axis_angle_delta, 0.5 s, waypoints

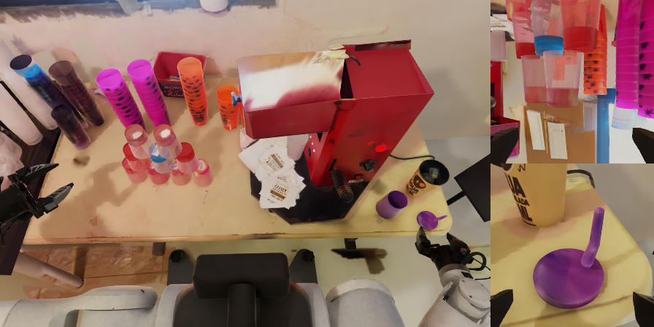R 264 -607 36, 85 -18 -50, -21 -98 0, 80. L 355 488 287, 70 -69 -18, 70 71 0, 79. Camera 1 -8 1015, 47 1 -88, 0 -100 -1

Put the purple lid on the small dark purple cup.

right position: 4.5 -0.6 -2.6; rotation: 0.01 -0.73 -0.69 0.3
left position: -0.1 0.4 0.2; rotation: 0.71 0.63 -0.33 0.8; gripper: 7.9
